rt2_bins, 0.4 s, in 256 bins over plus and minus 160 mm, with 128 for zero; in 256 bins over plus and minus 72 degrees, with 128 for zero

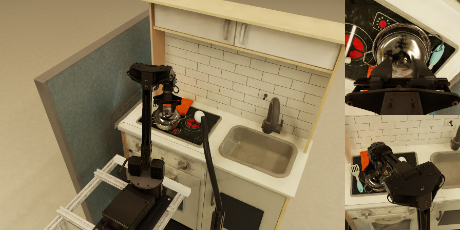R 315 130 70, 12 11 -99, -50 86 3, 30. Camera -468 -369 809, 66 40 -64, 52 -85 0

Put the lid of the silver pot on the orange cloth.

0 128 128 125 128 128 128 100
